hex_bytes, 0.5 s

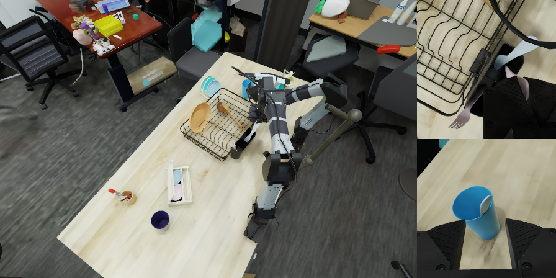R 270 905 936, -2 31 95, 96 27 -7, 48. L 217 820 639, -2 93 36, 99 7 -14, 5. Camera 1060, 0 84 55, 100 0 0

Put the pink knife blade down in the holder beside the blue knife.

7FE7FE7FD8008008007917D48358D483D79581EFFF
